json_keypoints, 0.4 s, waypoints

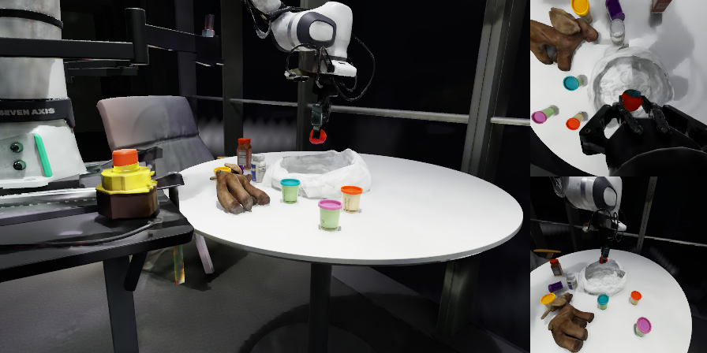R 677 98 152, -9 9 -99, 73 68 -1, 42. Camera 95 -754 296, 42 87 -26, 90 -43 0
{"arm": {"points": [688.3, 87.8, 271.2, 654.8, 77.0, 152.4, 700.2, 119.5, 152.0]}}

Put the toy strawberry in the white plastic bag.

{"arm": {"points": [692.0, 82.6, 209.8, 674.2, 85.4, 90.6, 690.7, 100.2, 90.6]}}
